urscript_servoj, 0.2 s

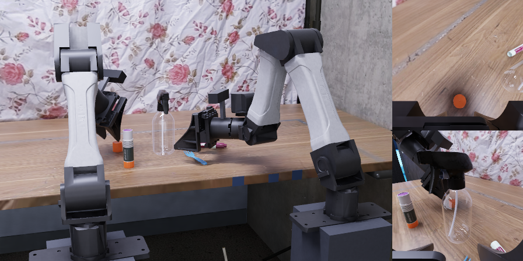R joints 11 122 46 69 -39 -2, 450 -53 39, 64 77 -8, 77 -64 -3, 74. L joints -5 133 111 -33 30 35, 545 132 49, 45 -55 -70, -77 -64 1, 48. Camera -797 310 430, 92 -29 -26, -30 -95 0
servoj([0.1928, 2.1337, 0.8105, 1.2112, -0.6815, -0.0359]) # right
rq_move(0) # right
servoj([-0.0923, 2.3228, 1.9345, -0.5705, 0.5304, 0.6025]) # left
rq_move(88) # left

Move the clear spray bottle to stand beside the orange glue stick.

servoj([0.1898, 2.1172, 0.8062, 1.2366, -0.6839, -0.0447]) # right
servoj([-0.0943, 2.3257, 1.9329, -0.5582, 0.5289, 0.5984]) # left
rq_move(89) # left
